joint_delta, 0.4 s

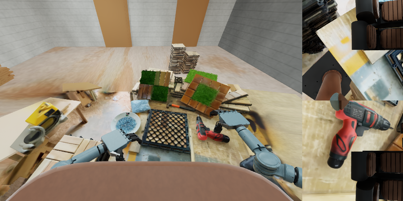R joints 109 -38 26 102 -56 -51 -76, 430 -426 144, -6 -2 -100, -91 42 5, 107, tips -75 -55 119, -107 -175 113, -84 -190 108, -14 -81 61, 5 -92 52. L joints -58 -103 -101 126 -66 -65 -103, 272 129 115, -26 3 -96, 88 -40 -25, 117, tips -78 56 118, -105 187 106, -80 198 102, -12 82 61, 8 92 53. Torso joints 184. Base. Camera 56 0 711, 73 0 -68, 0 -100 1

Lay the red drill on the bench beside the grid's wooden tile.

done
